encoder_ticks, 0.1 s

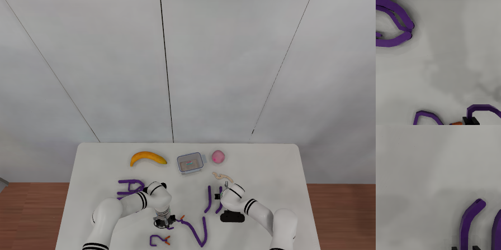R joints 55 91 -148 -62 -118 -54 50, 422 -204 41, 25 -1 -97, 1 100 -1, 26. L joints -82 -102 166 51 72 62 -247, 291 56 63, -17 -5 -98, 26 -96 0, 6. Camera 67 -22 1351, 50 -1 -87, -1 -100 1
2676,3082,362,1343,710,1434,2615,26,1116,887,3936,2633,2863,2748,-758,6

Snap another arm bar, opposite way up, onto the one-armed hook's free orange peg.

2662,3106,352,1366,698,1457,2614,26,1116,887,3936,2632,2863,2748,-758,0
